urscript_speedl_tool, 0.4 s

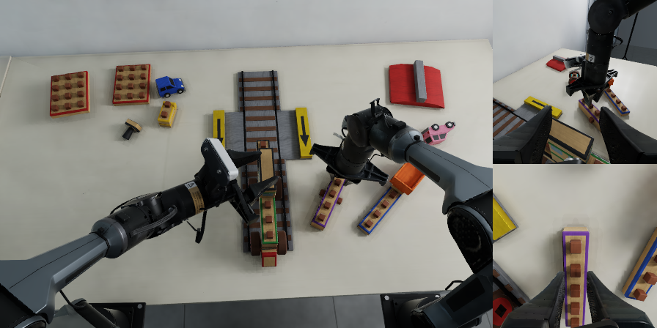R 210 762 332, 0 100 0, 89 0 -46, 25. L 27 617 287, 84 25 49, 50 1 -87, 55. Camera 827, 0 90 43, 100 0 0

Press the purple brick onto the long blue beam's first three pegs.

speedl(in_tool([0.001, -0.002, 0.052, 0.00, 0.00, 0.01]), a=5) # right
rq_move(112) # right
speedl(in_tool([0.000, 0.000, 0.000, 0.00, 0.00, 0.00]), a=5) # left
rq_move(112) # left
